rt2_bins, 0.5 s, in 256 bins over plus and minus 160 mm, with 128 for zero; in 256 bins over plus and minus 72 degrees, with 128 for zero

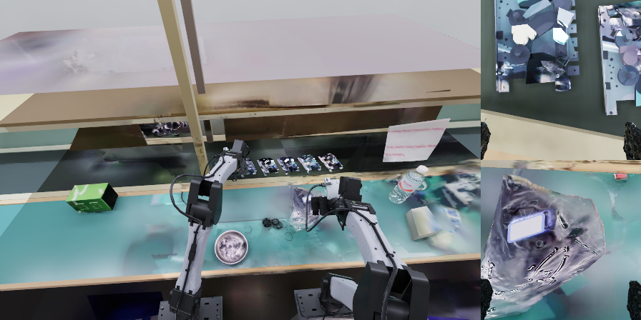R 304 -293 133, 61 -2 -79, 0 -100 3, 93. L 560 68 61, 50 10 -86, 17 -99 -1, 93. Camera -118 49 854, 69 -3 -72, -6 -100 -3

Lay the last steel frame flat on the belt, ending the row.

0 128 128 128 128 128 128 0 48 151 143 128 127 122 0
